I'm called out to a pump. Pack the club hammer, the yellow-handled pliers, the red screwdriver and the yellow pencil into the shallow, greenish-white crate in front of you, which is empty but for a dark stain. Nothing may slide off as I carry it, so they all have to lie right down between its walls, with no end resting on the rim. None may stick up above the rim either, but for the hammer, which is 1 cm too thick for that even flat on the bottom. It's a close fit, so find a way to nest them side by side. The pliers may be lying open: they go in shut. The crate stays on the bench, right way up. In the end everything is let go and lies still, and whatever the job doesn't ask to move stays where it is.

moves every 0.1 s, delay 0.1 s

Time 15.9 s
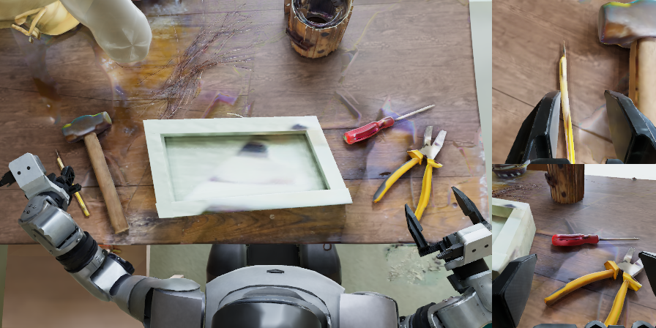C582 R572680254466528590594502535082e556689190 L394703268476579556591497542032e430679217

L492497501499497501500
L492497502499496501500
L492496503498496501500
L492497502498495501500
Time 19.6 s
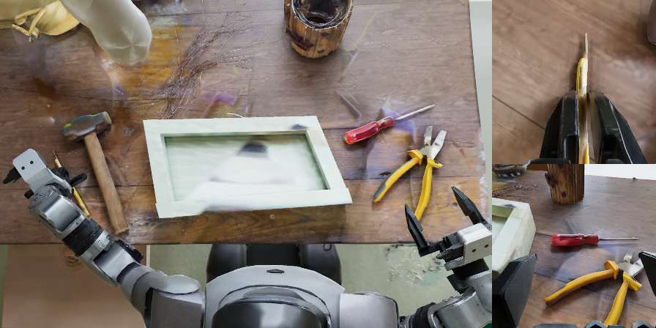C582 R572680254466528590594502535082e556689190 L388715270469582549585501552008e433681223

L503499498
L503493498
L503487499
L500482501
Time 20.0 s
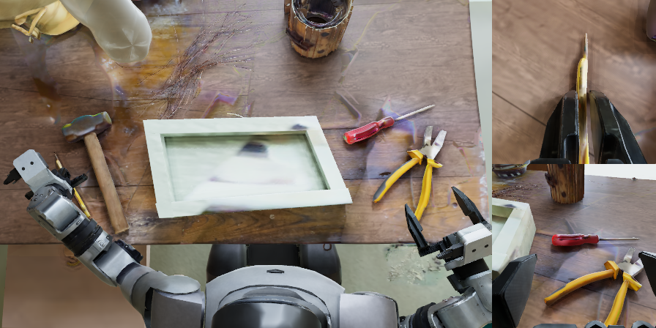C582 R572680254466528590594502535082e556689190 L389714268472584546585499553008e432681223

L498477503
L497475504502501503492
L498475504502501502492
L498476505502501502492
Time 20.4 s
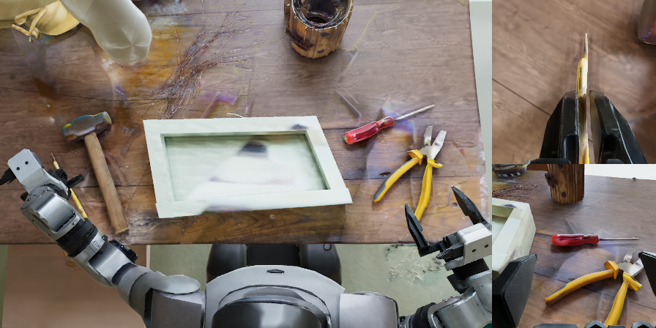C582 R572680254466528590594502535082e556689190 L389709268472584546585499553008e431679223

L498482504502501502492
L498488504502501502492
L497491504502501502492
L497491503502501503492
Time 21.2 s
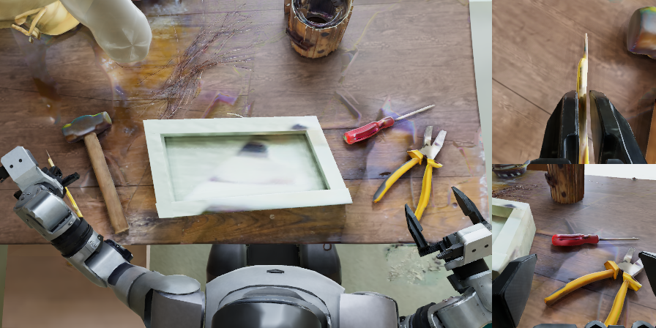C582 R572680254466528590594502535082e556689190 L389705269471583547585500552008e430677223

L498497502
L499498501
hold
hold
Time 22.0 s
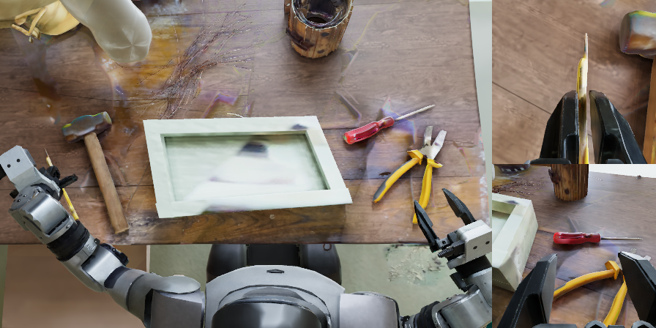C582 R572680255462533586592501540039e560686190 L390702269475583551590500543008e428675220

R500505504493493498495e518482491 L515493500500516500492
R498503505494492499500 L516494500500515500492
R498502507495493499500 L517495500500515500492
R500502506495493498500 L517494499501515499492
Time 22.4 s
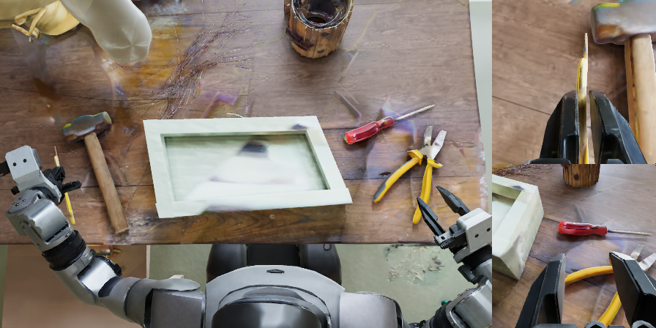C582 R572682257456542580588501548034e566681189 L395700269485583554596500526008e426673216

R500503506495493498500e516484500 L516495499501515499492
R501504506494493497500e516482500 L516494499501514499492
R500503507495493498500 L515493499501514500492
R500502507496494498500 L515494499501513500492
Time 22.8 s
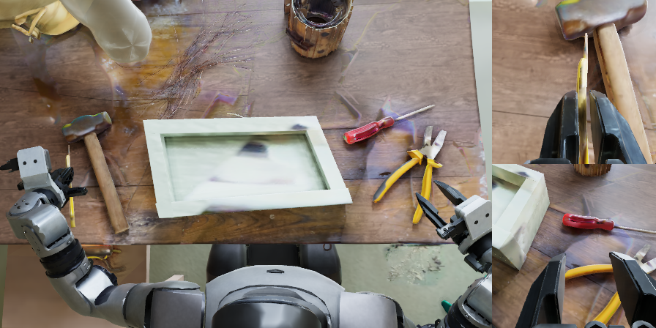C582 R571683259451549571583502556034e572676191 L401698269496583556600500508008e425671212

R501502507495494497500 L515494499501513500492
R501502507495493496500 L515493499502513500492
R502502507495493496500e514482507 L514494498501512500492
R502503507495493496500e513481506 L515494498501512499492
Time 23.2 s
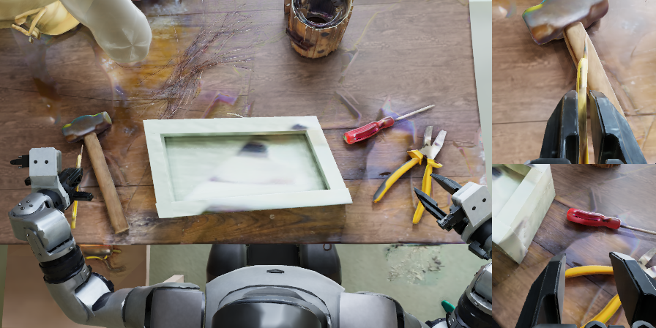C582 R571684261447556563577502563034e576672194 L407697268505583556600500491008e425670210

R501502508495493496500 L515494498501512499492
R501501508496494497500 L514495498501511499492
R502501508497494496500 L514494498502511500492
R503502508496493496500 L514494498501511500492
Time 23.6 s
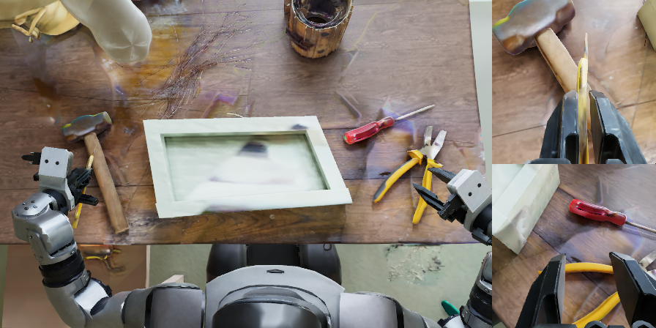C582 R570686264444563555571503570034e580666198 L413695268514583555597499476008e424669208

R503502508496493495500e509483512 L514494498501511500492
R503502508496494495500e508481511 L514495498501510500492
R502501508497494496500 L514496497501510499492
R501500510498494496500 L514496497501510499492
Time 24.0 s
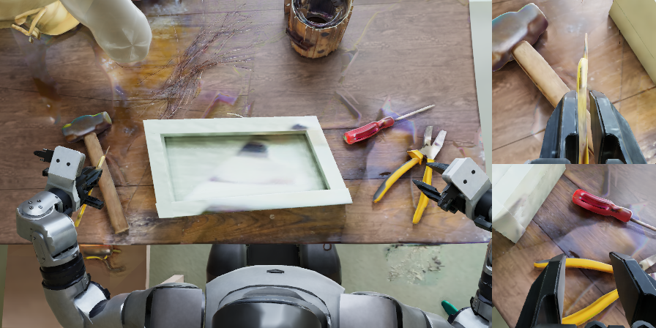C582 R571687266444570545565502576034e582661203 L419694268522582552592499462008e424668207

R502500510497493495500 L514496497501510500492
R503501509497493494500 L514495498501509500492
R504502508497494494500 L513496498501509500492
R503502508497494494500e503483514 L514496497500509499492
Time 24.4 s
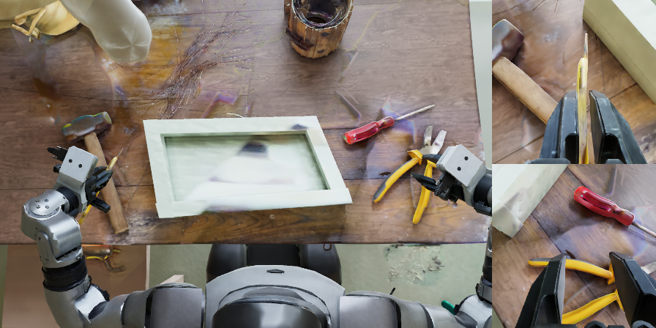C582 R570688269444575537557502582034e583658208 L425693268529582550587500450008e424667206

R503501509497493494500e502482515 L514497497500509499492
R502500509497493495500 L514498497500508499492
R502501510498494496500 L514498497500508500492e498492497
R503502508497494494500 L515498497500508500492e498491497
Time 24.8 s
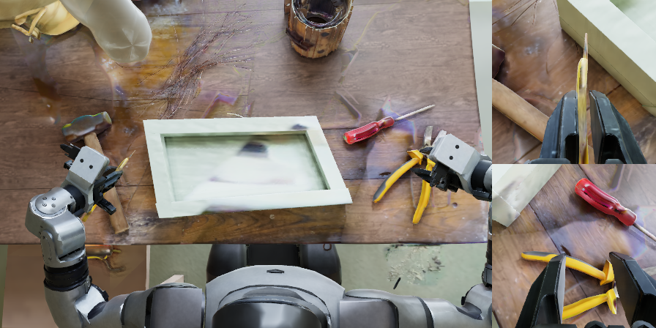C582 R570689272446580528549502587034e584654214 L431692267535582545580499440008e424666206

R505502508497494493500 L515498498500508499492
R505501508497494493500 L515497499501507498492
R505501509498494493500e498493516 L514497499501507499492
R505502509498494493500e498492515 L514497499501507500492
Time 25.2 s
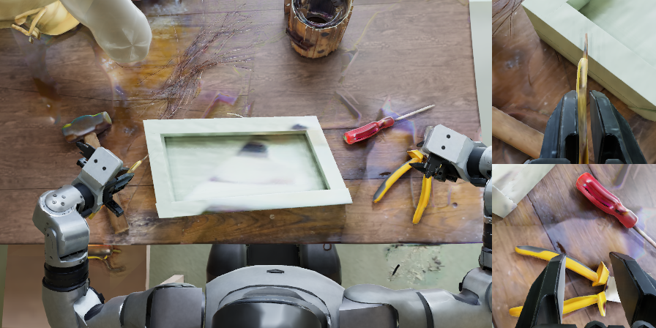C582 R570691275451585520541502591034e583653220 L437691266540582541573499432008e423664207

R505502508498494493500 L514497499501506500492
R503502509498494494500 L514497498500506499492
R504501509498494493500 L514497498500506499492
R505500509499494493500 L514497499500505499492
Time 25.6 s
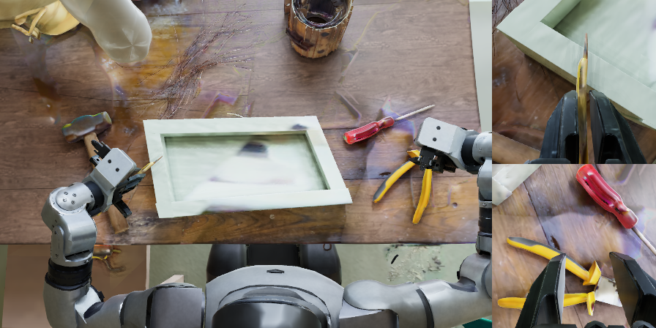C582 R569692277456589513532503595034e581653225 L442690266543582537566500425008e423664208

R505500509499494493500 L515498499500505499492
R504500510500493493500e496493514 L514498498500505499492
R504499511500493493500e496491514 L514499498500505499492
R504500510500494493500 L514498499500504499492
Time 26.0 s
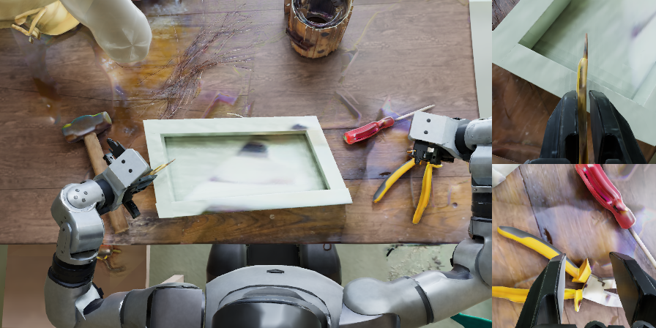C582 R570693280463593507523502597034e580653231 L448690265547582533559499419008e423663210

R503501509500494494500 L514498500500504499492e499495504
R504500510500494493500 L513499499500504499492
R504498511501493493500 L514499499500504499492
R504498512501494493500 L515498500500504499492
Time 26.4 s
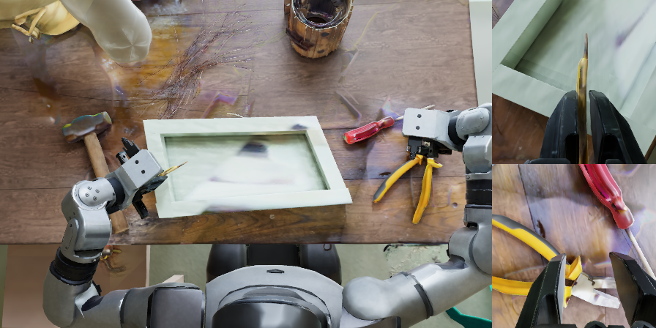C582 R570696282469595502514503599034e578652235 L454689265549582530552500415008e422662212

R504498511501494493500e494491512 L514499499500503499492
R503497512501493493500e494490512 L514500498499503499492
R502498511501494494500 L514500499499502499492
R502501510501494494500 L515500499499502499492
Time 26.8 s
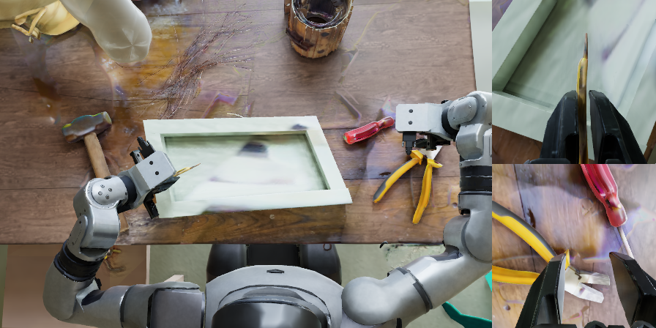C582 R570697285477597498505504600034e575651239 L460688265551582527547500412008e423662215

R503499512502494493500 L514501499499502499492
R503497513503493493500 L514501498499502499492
R503496513503493493500 L514501499499502499492
R503497512503493493500 L515501499499502499492
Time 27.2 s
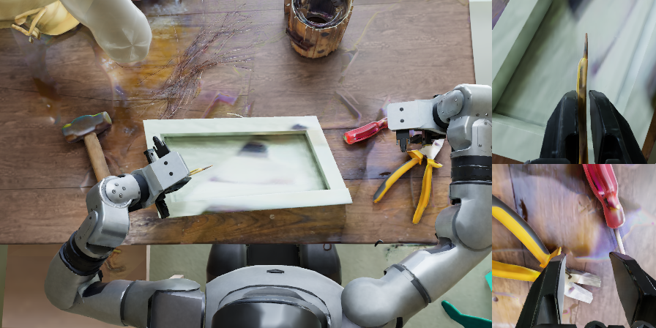C582 R571698287486599496496504600034e572651243 L466688264552582525542501409008e423662219

R502497513503493493500e493491509 L515501499499502498492
R502497513504493493500e493490509 L515502498498502498492
R501497512503494494500 L515502498498502499492
R501500510502494494500 L515501499499502499492
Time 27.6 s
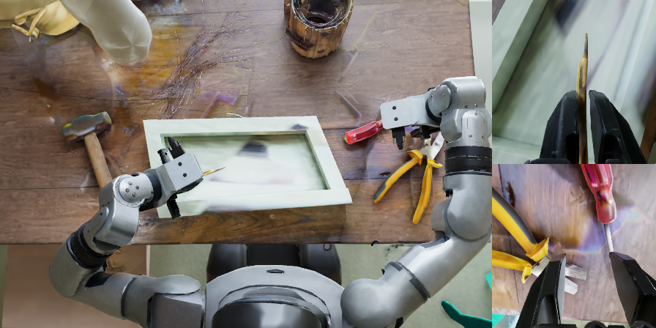C582 R571700290495600496487503599034e570650246 L471688264553582522537501407008e424662224

R501497512503494494500 L514502499e503497511
R502496512504494494500 L513503499498501499492e502495509
R502495512505495495500 L513502498498502498492
R501495511504495495500 L513501500499501498492
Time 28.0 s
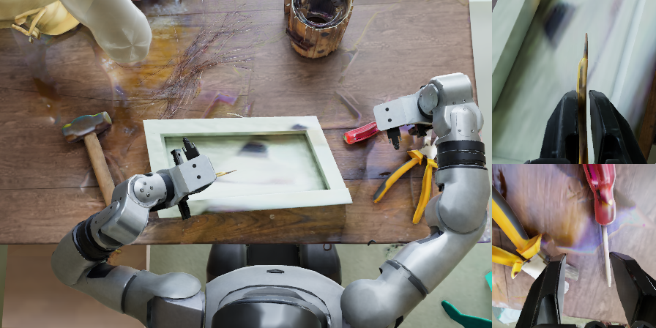C582 R571701292502600497480504598034e568650247 L476689263554582520533501406008e425661228

R501494511504496496500 L511501501499501498492
R500494511504496496500 L509502500e502495506
R501493510504497497500 L508502501499501499492e500492503
R500493510504497497500 L509500500
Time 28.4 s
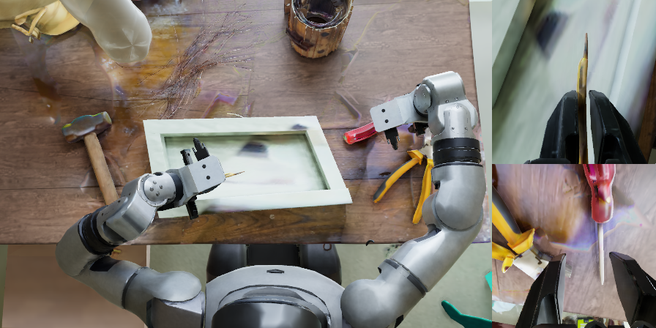C582 R571702293507600498475504597034e567650248 L479689262553583518531500405008e426661231

R499493510504497497500e497491503 L509500502
R500493510504497497500e497490503 L507500502499500498492
R499494508504498499500 L506500502e500493503
R499496506503498499500 L505500502499500499492e499491501
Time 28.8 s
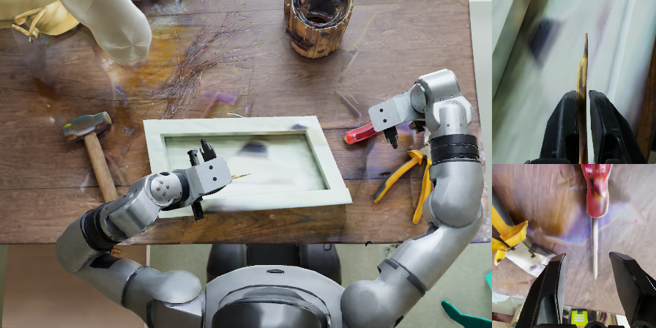C582 R572702294511599499471504596034e567649249 L482690262554583517529500404008e427660232

R498494508504498499500 L507501502499501498492
R499494508504498498500 L508501502500502497492
R499493508504497498500 L507501504501502498492
R500493508504497498500 L506500505
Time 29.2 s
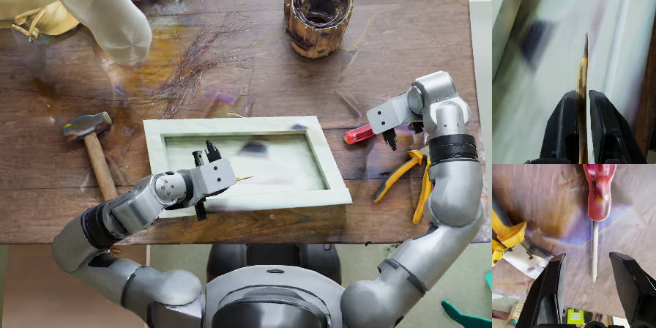C582 R571703294513599500468504595034e567649249 L483691262555582514527499404008e427658232

R500493508504498498500 L506501504501502498492e501499503
R500493509504498498500 L505501504e501498502
R500493509504498497500 L506501505501502498492
R500492509504498498500 L505500505
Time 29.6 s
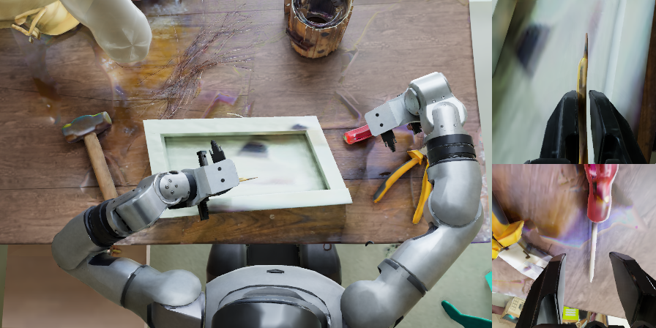C582 R571704295515599502465504594034e567649249 L485692261556582512523498403008e427658233

R499492508504499499500 L503499506
R499491508504499500500 L502498506
R499491508504500500500 L502497506
R500491507504500500500 L502497505
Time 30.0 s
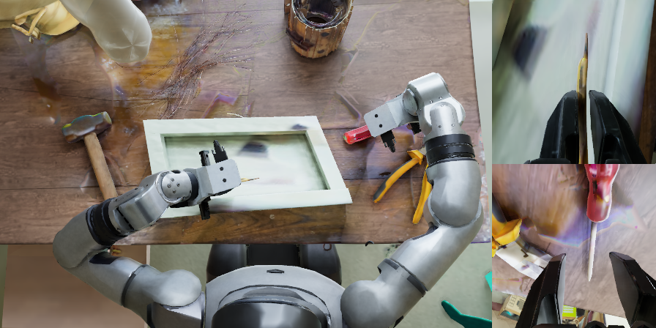C582 R571703295516599503463503593034e567649249 L485693261556582511522498402008e427658234

R500494505 L502497505
R499496504 L502497505
R499497503 L501497504
R499499501 L500498502
